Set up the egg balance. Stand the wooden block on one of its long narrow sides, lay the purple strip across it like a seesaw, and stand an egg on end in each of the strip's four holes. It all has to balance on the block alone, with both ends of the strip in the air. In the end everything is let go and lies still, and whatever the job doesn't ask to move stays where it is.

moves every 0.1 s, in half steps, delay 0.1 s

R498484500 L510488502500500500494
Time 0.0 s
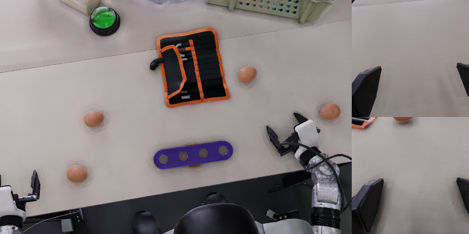C574 R570732313460538583590500543081e580704229 L402722275485536592599503515081e449699207

R496468497 L522476504500500500494
R490442496502494500500 L548468506500506500491
R488416500506488499500 L567468510500514500494
R491428503506490499500 L555476510500512500500
R486442500506484501500 L561482511498520502500
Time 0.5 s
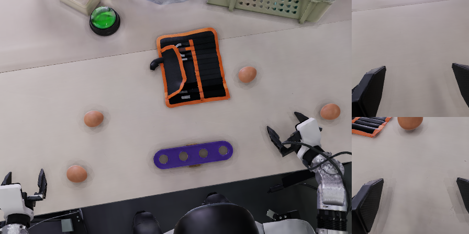C574 R569725312457540580588501547081e582702228 L410717277490537592599504509071e451698203

R481450495504478501500 L569490510496526501500
R483454495506478499500 L570496508496526501500
R477462492506476501500 L573498511496528499500
R471474489506476501500 L579500510496530499500
R471476491506476499500 L576504507494528499500
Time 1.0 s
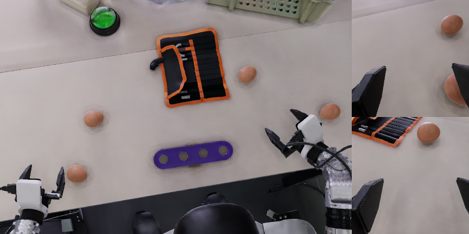C574 R564718310443540572579502562081e586699230 L425715279507539592599506490071e452697200

R468482488506476499500 L580502508494530501500
R462486485504472501500 L582504508493532503500
R464486488506474501500 L576504507493530503500
R464488488506474499500 L576506507493530503500
R464490488506474499500 L580506506493530503500
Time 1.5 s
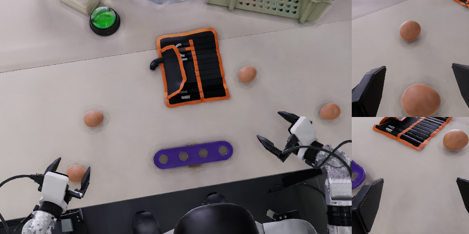C574 R556717306430539560566504575081e587697231 L442715281527542587594507468071e451696199

R468492488507476497500 L576506505494528501500
R468492488504476499500 L576506505494528501500
R466494486504474499500 L580508506491530503500
R470492489504476499500 L574506507493528503500
R468494486505476497500 L576506507491530503500
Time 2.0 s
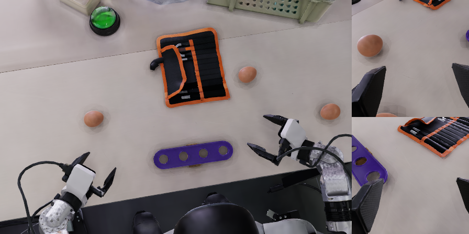C574 R548717302419538546551504586081e588697234 L459715283545546577584507446071e449695202

R466494486505474497500 L578506508492530501500
R468494488506476499500 L574506505494528501500
R466492486506474499500 L577508503492528501500
R466494486504474499500 L581508504491530503500
R468494486504476499500 L574508505491528503500
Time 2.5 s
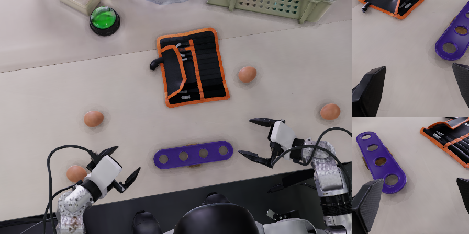C574 R540717298413538530534504594081e588697237 L475715285559550563570507429071e445695209

R468496486504474499500 L577512501491528503500
R468496486506474499500 L575512503491528503500
R470496489506476499500 L571510500491528503500
R473496489504478499500 L559512498489526502500
R479496492504478499500 L547514498491524503500
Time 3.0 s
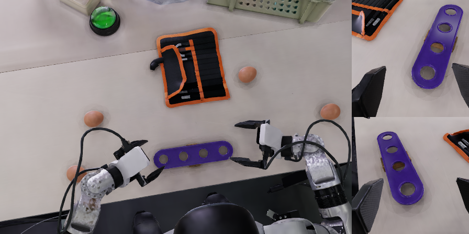C574 R533717294408537514516503599081e587698242 L490716287570553548553505416071e442696221

R483498495504480499500 L539512499491522503500
R486498498504484499500 L529514499491518503500
R492496501504490499500 L518510499494512501500
R492496501506486501500 L514510498496514501500
R492496501506482501500 L516506501496520501500
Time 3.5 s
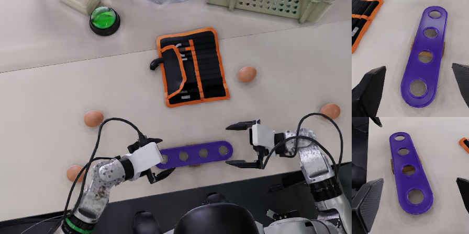C574 R530718292407537503504504600081e586698246 L496717286575556536542502409071e442696229

R489498502506480501500 L520504503498524502500
R492498501504484501500 L514506502496520501500
R492500501504478501500e498488534 L514508498496526501500
R489500502504470501500e496486546 L516508499493534503500
R491498503504478501500 L512506502496526501500
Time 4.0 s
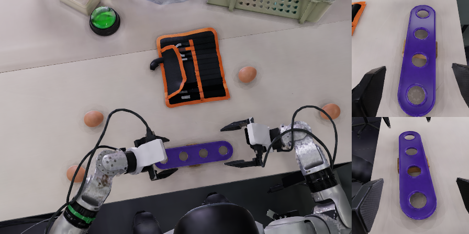C574 R528719292408538487487503599081e585698251 L499718287579558519523500403071e442695235

R496496501504490503500 L506506501496512501500
R500492502
R501490506 L504498503
R501490506 L501498504
R501490508 L501496504
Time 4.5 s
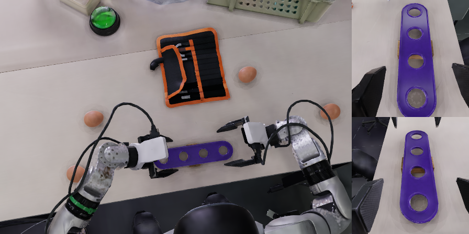C574 R527720291409538483483504598081e585697254 L499719286580559513518498402071e442694238

R501490508 L503496505
R501490508 L503496505
R499488508 L503496505
R499488508 L503496505
R499488508 L503496505
R499488508
R499488508
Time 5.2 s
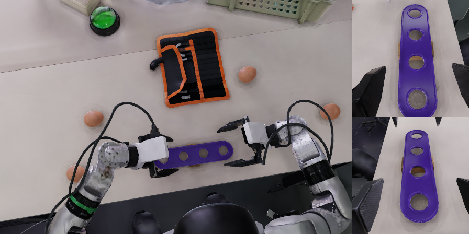C574 R528720291409538483483504598081e585697254 L500719287580558513518498402071e442695238

R499488508
R499490506
R499492504
R501494504
R501496504
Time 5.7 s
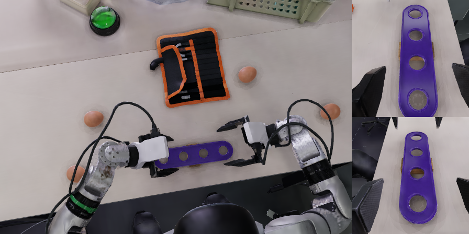C574 R527719291409537483483503598081e585697254 L500719287580558513518498402071e442695238

R501496504
R501496504
R501496504
R501496504
R501496504
R501496504
R501498504
R500498502
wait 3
L504514501
L510528502500502500500
L516542501
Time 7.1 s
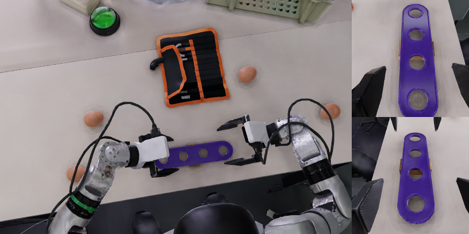C574 R527718292409537483483502598081e585697255 L501720287580558513517498402071e443696239

L518552501500504500500
Re511484506 L514548498
Re513480506 L511542498502504500500
R499502496 L505526497502502500494
R496504497 L503512496500502500494
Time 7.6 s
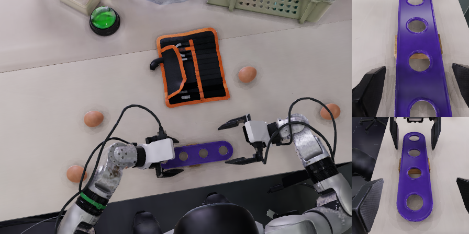C574 R528718292409538484483501599081e586695255 L503729287580558512515499401070e446699239

L501504496500502500488
L503502496500502500488
L502500498500500498488
L502500498500500498488
L502500498500500498488
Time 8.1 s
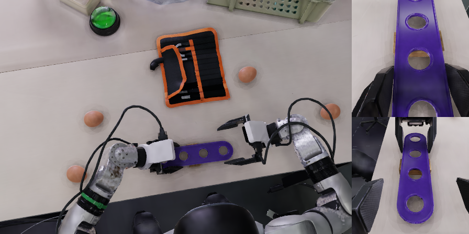C574 R527718292409537484483501599081e587695255 L503730287580559512515499401052e446699239

L503500496500500500488
L503500496500500500494
L503500496500502500494
R496496499 L501488496500502498494
R492492497 L499476496498502498504
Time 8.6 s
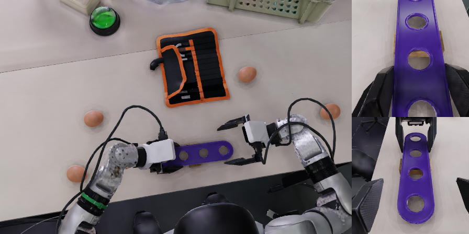C574 R527718292409537484483501599081e587694256 L503730288580559512515499401052e446698239

R489486496 L475462494
R485482493 L451452491
R489486496 L459462493
R489486496 L455466490503492496500
R489484496 L443468488503486496500
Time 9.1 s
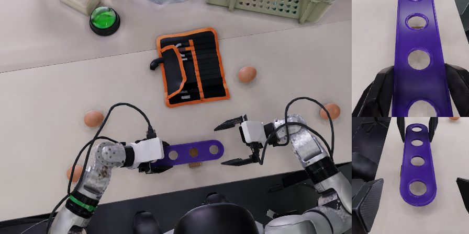C574 R525716291409537483483502599081e587693256 L496723286580559513517499401052e442694235

R489484496500502500500e510484504 L435470489502484498500
R483490495e505488505 L436468493505484497500
R477496494 L431470490503482496500
R475498492 L431474490503482496500
R471506491 L428476492505480497500
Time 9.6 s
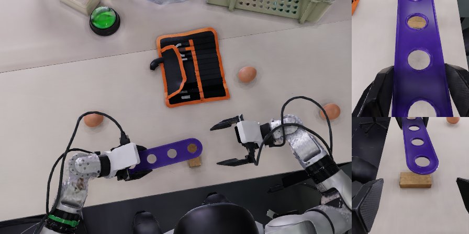C574 R522714291408537485484501599081e588692257 L482720283577559522529498404052e438690226

R467514492 L424478491504480499500
R465520492 L424480491504482499500
R471526493 L422478492504482499500
R473526493 L422480490504480499500
R477524494500502498500 L425482489504482501500
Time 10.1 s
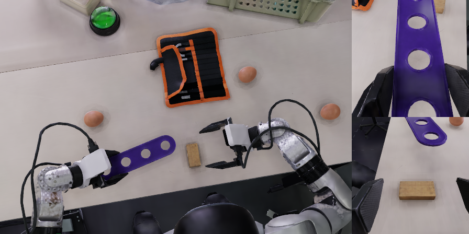C574 R515717289408536484484502599081e585695258 L464717280574558534544497410052e437686218

R486520498 L450484495504488501500
R492516499 L458486497504490501500
R496514497 L463488493502490500500
R496512497 L461490491500490500500
R496508497 L467490494500492500500
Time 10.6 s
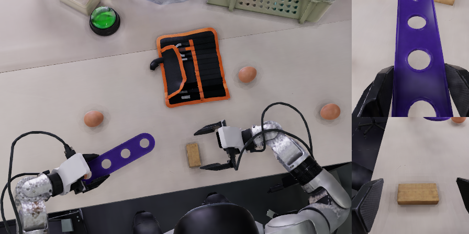C574 R513719289408537485485502599081e583697258 L456716279570558541551499414052e437684215

R498508498 L470492495500494500500e493478495
R498508498 L477494494e493476495
R498508498 L481494495502496500500
R498508498 L483494495502494498500
R498508498 L480494497500494500500
